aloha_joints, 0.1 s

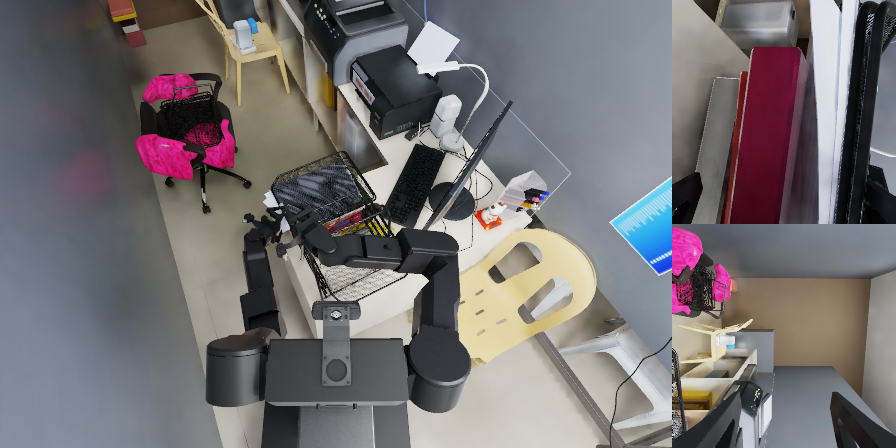R joints -66 13 72 -116 17 21 55, 420 131 414, 75 66 0, 0 0 100, 56. L joints 25 0 17 67 68 12 -51, 592 199 83, 79 -53 -31, 25 -18 95, 95. Camera -105 2 1251, 50 0 -87, 0 -100 0
[0.440, 0.002, 0.295, 1.171, 1.191, 0.209, -0.897, 0.95, -1.144, 0.229, 1.250, -2.020, 0.300, 0.364, 0.954, 0.56]

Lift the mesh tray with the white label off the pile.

[0.434, -0.011, 0.297, 1.156, 1.184, 0.223, -0.898, 0.95, -1.144, 0.229, 1.250, -2.020, 0.300, 0.364, 0.954, 0.56]
